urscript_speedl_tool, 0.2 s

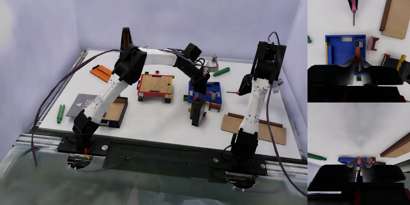R 424 808 1061, -18 98 2, -13 0 -99, 14. L 248 802 1069, 77 64 -8, -12 2 -99, 14. Camera 863, 0 63 77, 100 0 0

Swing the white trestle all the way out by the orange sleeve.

speedl(in_tool([0.000, 0.000, 0.000, 0.00, 0.00, 0.00]), a=5) # right
rq_move(255) # right
speedl(in_tool([-0.007, 0.014, 0.006, 0.00, 0.00, 0.00]), a=5) # left
rq_move(255) # left
